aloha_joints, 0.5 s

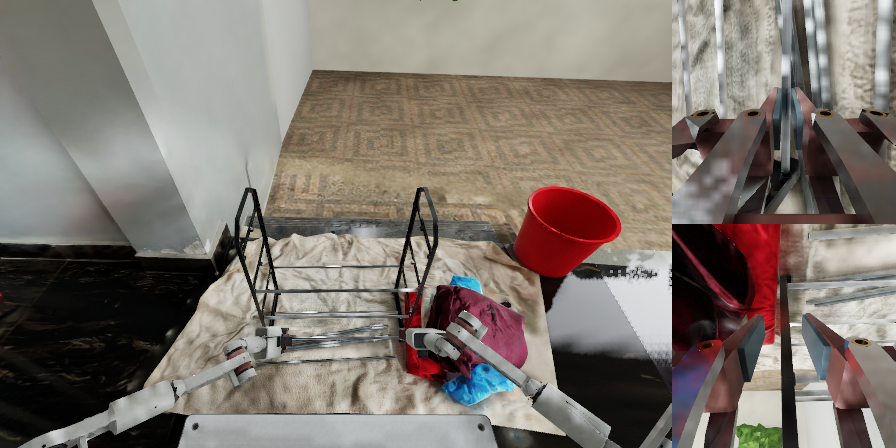R joints 122 -70 -144 -78 14 61 -131, 564 -224 138, 54 1 -84, -1 100 1, 34. L joints -98 -82 145 -61 4 28 33, 589 153 37, 46 -31 -83, -88 -2 -48, 8. Torso joints 106. Base. Camera 113 1 1051, 71 0 -71, 0 -100 0
[-1.711, -1.434, 2.528, -1.069, 0.074, 0.491, 0.572, 0.10, 2.131, -1.216, -2.506, -1.359, 0.238, 1.070, -2.291, 0.43, 0.106, 0.000, 0.000, 0.000]

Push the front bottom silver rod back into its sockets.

[-1.711, -1.434, 2.528, -1.069, 0.074, 0.491, 0.572, 0.06, 2.126, -1.226, -2.498, -1.327, 0.235, 1.046, -2.297, 0.43, 0.106, 0.000, 0.000, 0.000]
